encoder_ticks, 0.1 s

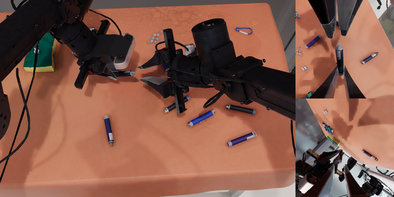R joints 27 101 56 6 -37 105, 360 -16 124, 27 80 -54, -78 -15 -60, 20. L joints -21 130 111 -67 31 86, 387 54 82, -20 -48 -85, -94 34 2, 12. Camera -31 -9 850, 42 -2 -91, -4 -100 0
2352,3202,2690,2111,1629,3244,20,1804,3533,3312,1287,2395,3030,12

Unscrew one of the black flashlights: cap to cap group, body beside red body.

2353,3202,2691,2113,1626,3590,20,1804,3534,3312,1286,2395,3031,0
